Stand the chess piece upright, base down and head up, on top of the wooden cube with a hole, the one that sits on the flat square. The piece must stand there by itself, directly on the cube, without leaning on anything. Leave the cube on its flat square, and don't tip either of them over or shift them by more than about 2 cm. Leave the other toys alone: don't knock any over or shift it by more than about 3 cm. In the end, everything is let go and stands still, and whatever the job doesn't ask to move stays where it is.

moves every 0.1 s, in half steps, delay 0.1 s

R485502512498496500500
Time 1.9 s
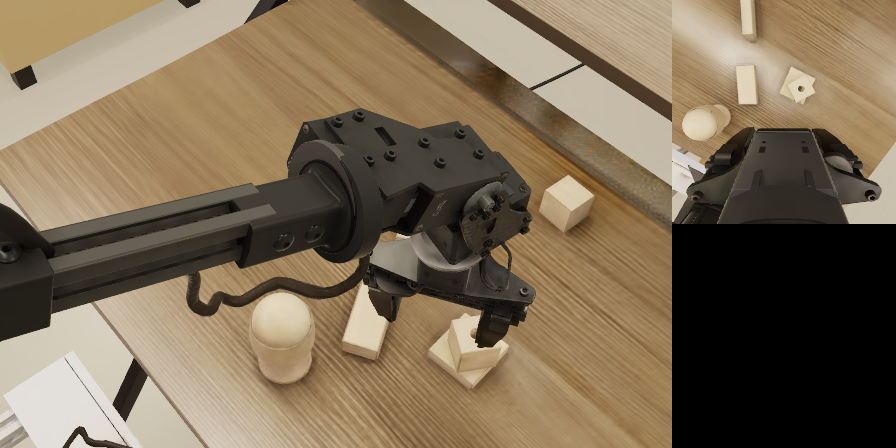C553 R517613320506599516405500531051

R473508523496492499500
R449512544494484500500
R429518560490476501500
R415520571487466499500
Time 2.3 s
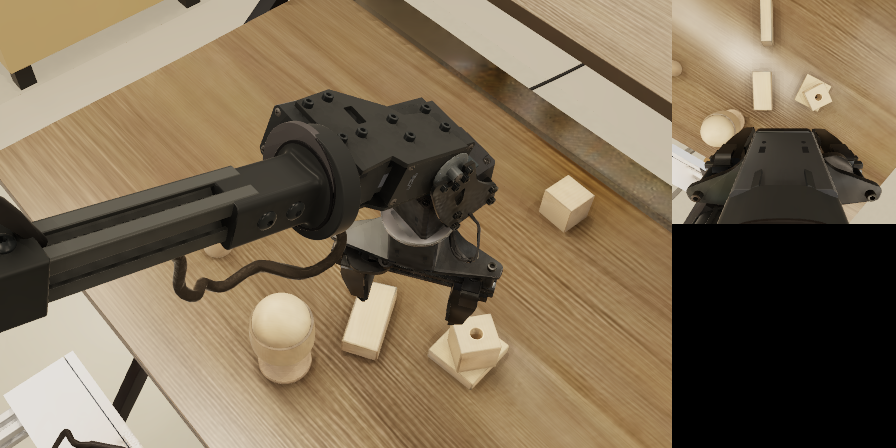C553 R509614328503599515403499525051

R410520575487462499500
R408522577487460499500
R410524577485462500500
R415524571487466499500
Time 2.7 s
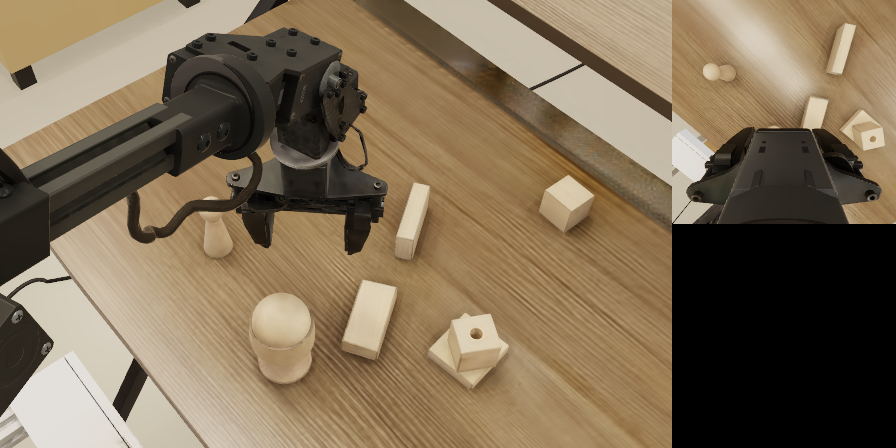C553 R494617341499600510400499505051

R419526564487468499500
R437528551489476499500
R449530542493484498500
R467528525495492497500
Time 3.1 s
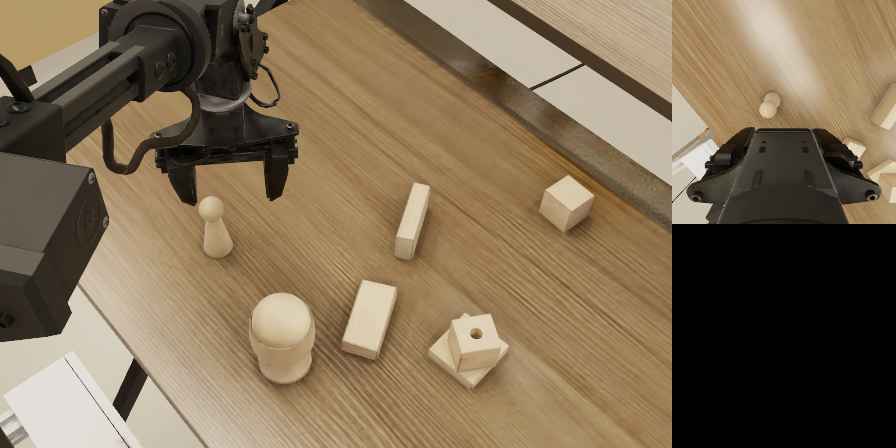C553 R480621353497600504401497487051

R481526515497496497500
R494518508
R499508504
R502504501
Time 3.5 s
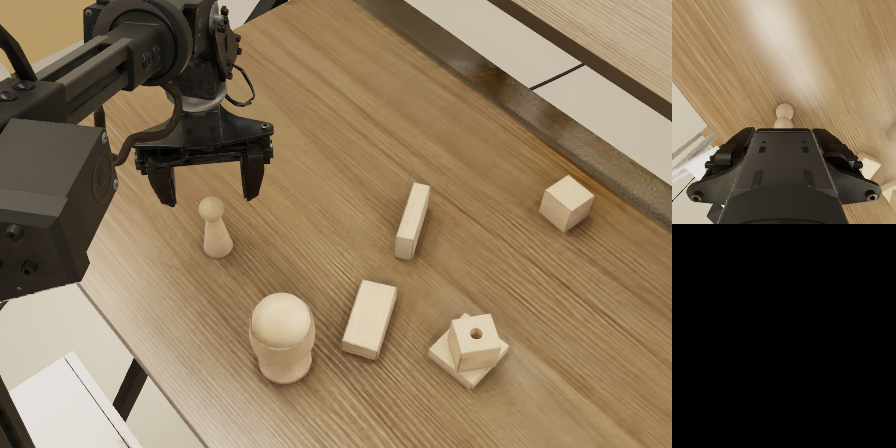C553 R476624355496600502401496485051

R502504501
R502504501
R502504501
hold
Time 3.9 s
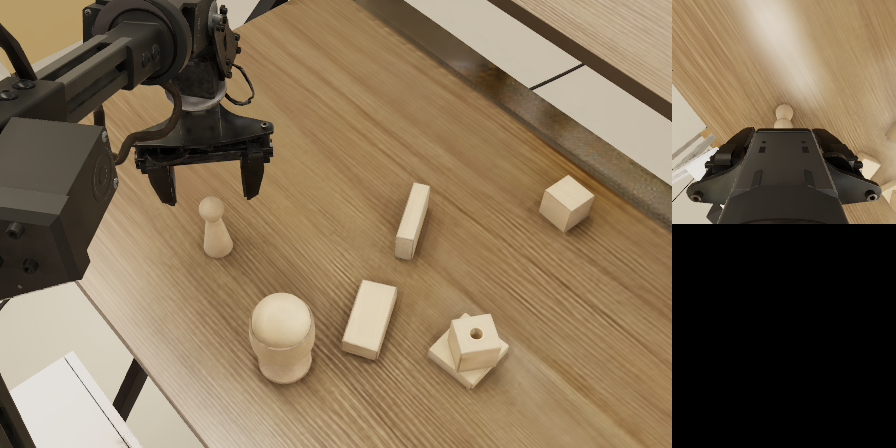C553 R476624356497600502401497485051

hold
hold
hold
R499510494
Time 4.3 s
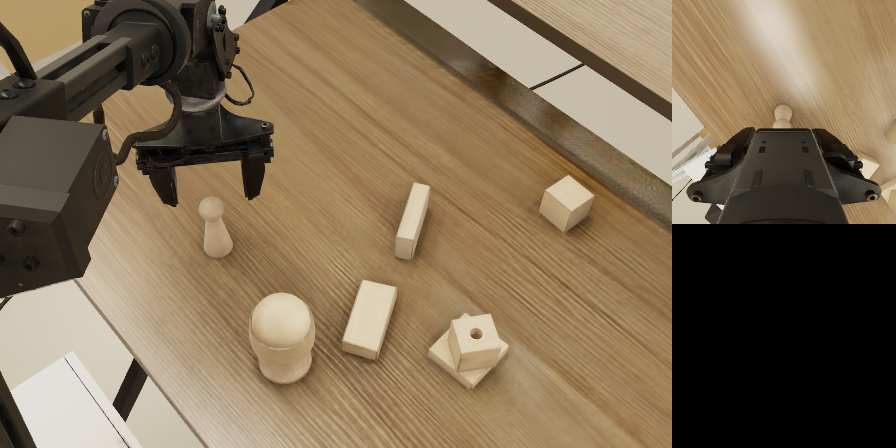C553 R476625356498600502401498485051

R498518490
R496526491
R496532493
R496530493
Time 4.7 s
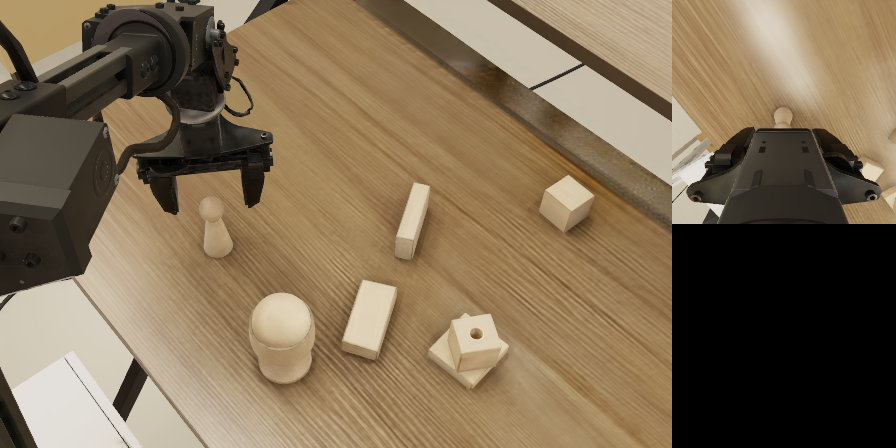C553 R476628356498600504401499485051

R498526492
R499518496498500500494
R499516496498500500494
R499510496498500500488
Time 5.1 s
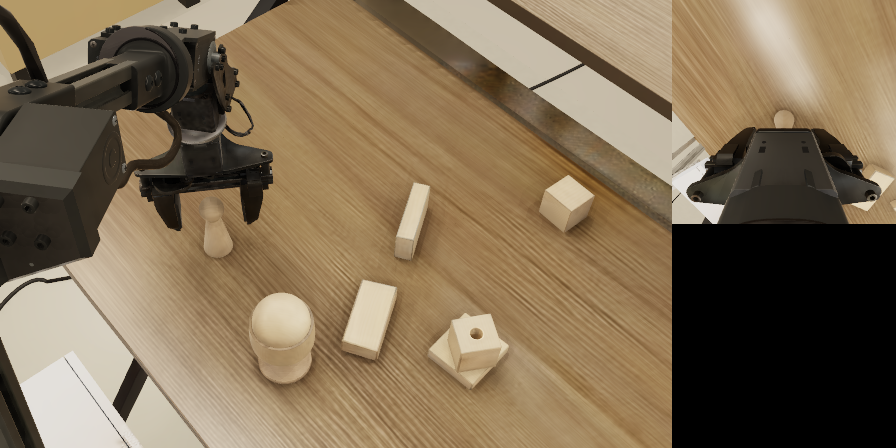C553 R476632355498600503401499485047

R499506496498500500488
R499502496498500500488
R499502496498500500488
R499502496498500500488
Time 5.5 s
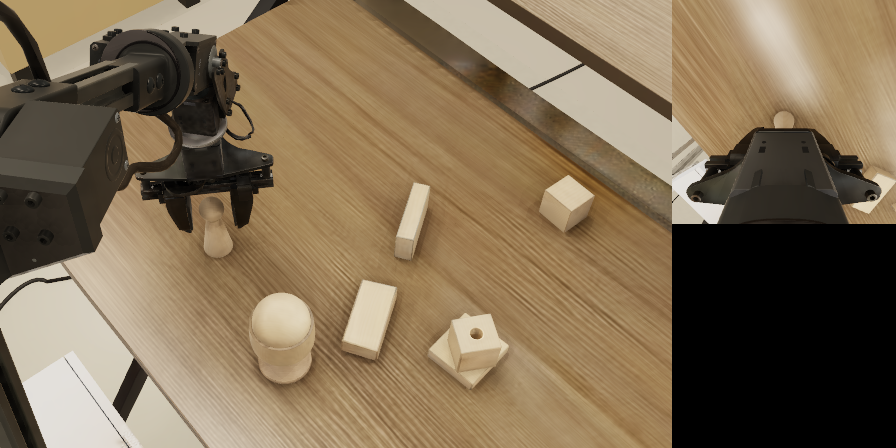C553 R476633355498600503401499485030

R499502496498500500488
R499502496500500500488
R500502498500500500489
R500500498500500500494
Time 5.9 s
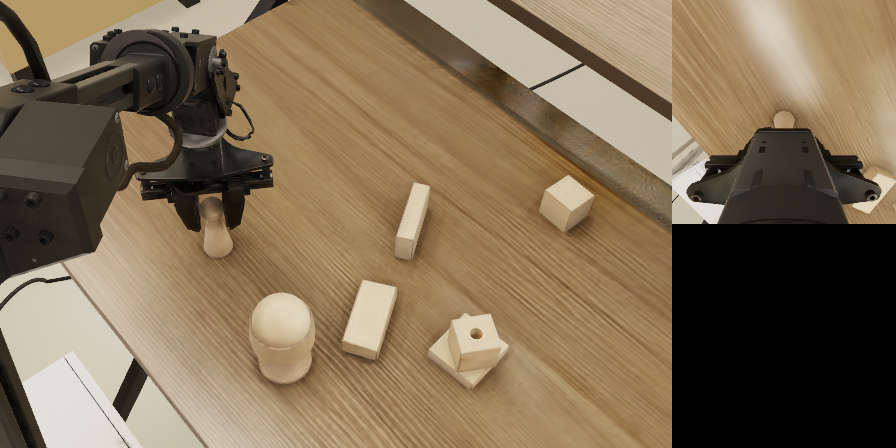C553 R476633355498600503401499485019

R501482496498500500494
R505462497500500500494
R528440487502504500504
R549420483504510499500
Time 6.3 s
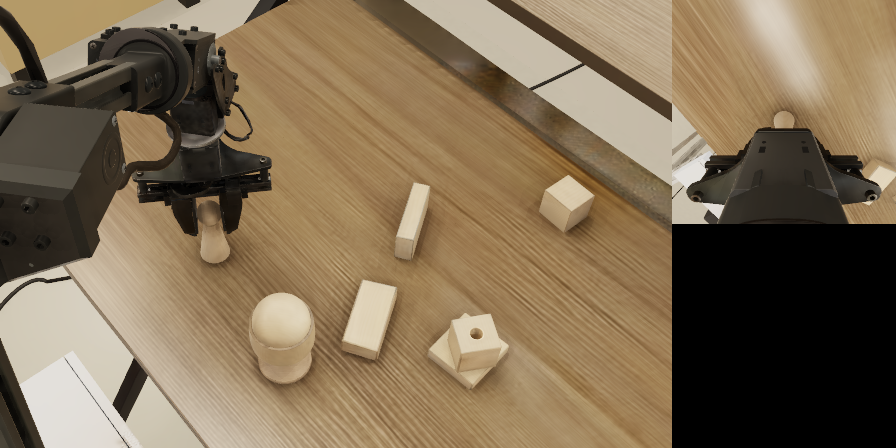C553 R475629353497600499401497485019

R577430472506520499500
R602448461505528497500
R611468451503536497500
R613480448504540499500
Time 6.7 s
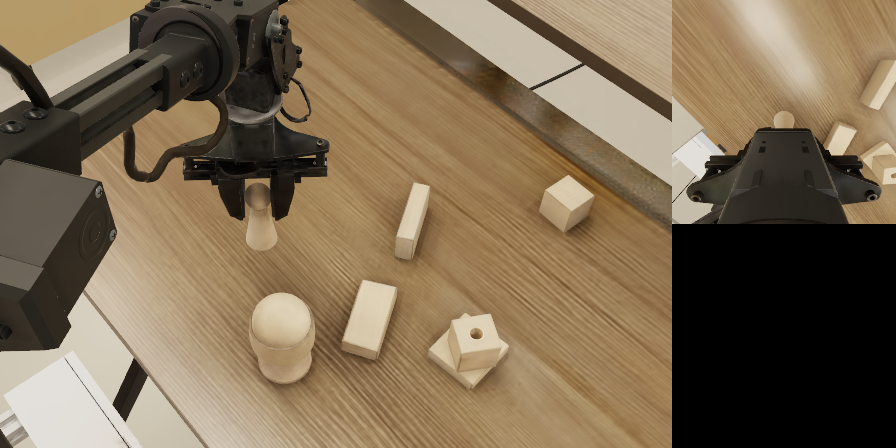C553 R489620347498600501400498497019

R612488446504542499500
R614490446504542499500
R607494450502538500500
R599498452502536500500
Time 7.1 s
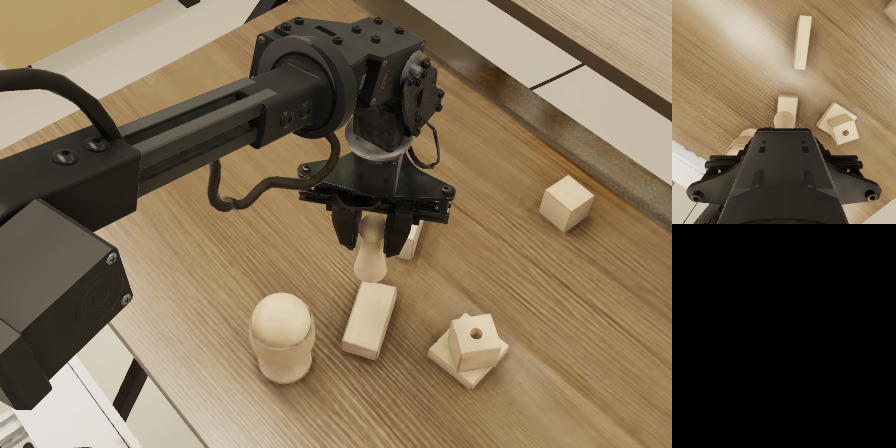C553 R512617337500600503403499526019

R580506459500526500500
R567508464500518500500
R545512476500510500500
R531512486
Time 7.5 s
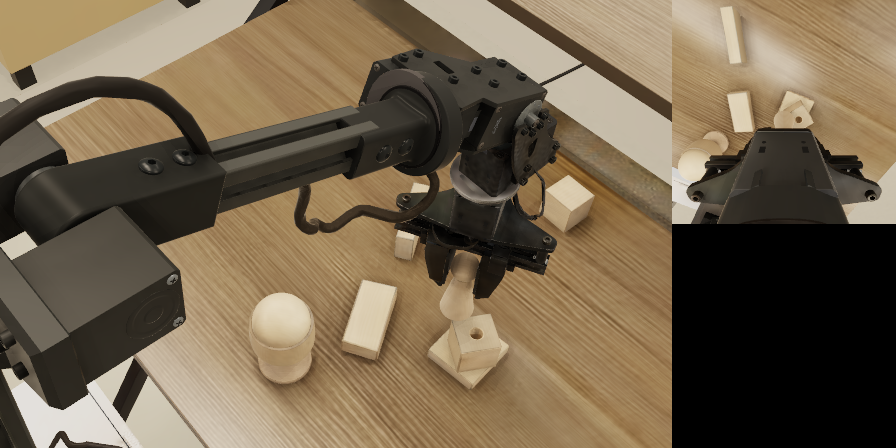C553 R523619331500600502407499537019

R517506494
R512500497
R508496500
R506496500
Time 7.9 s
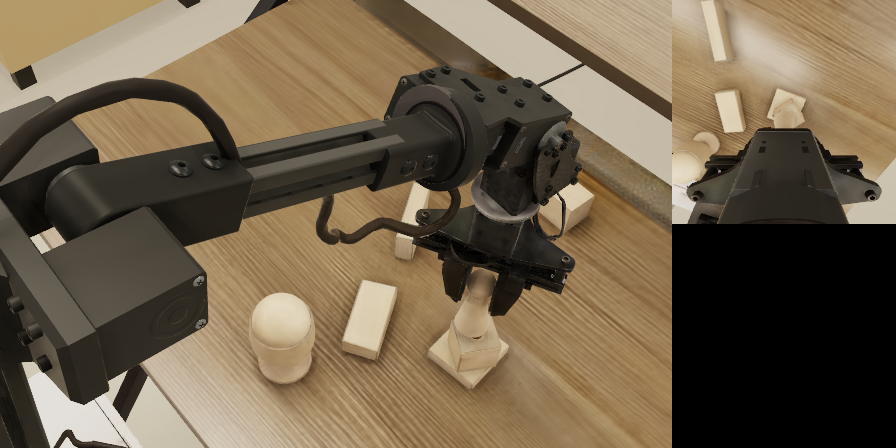C553 R525621329499600502408498539019

R506496500
R506496500
R506496500
R504498501
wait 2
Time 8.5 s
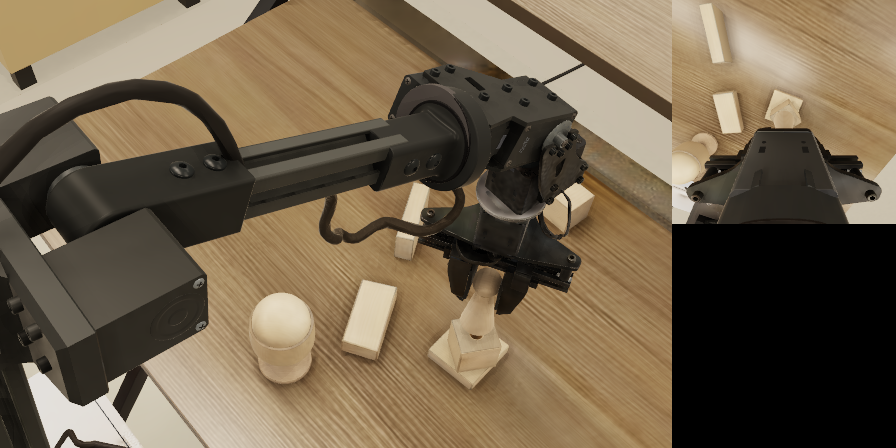C553 R526620329500600502408499539019

hold
R499504496
R496508493
R496512491
R496512493
R497512497
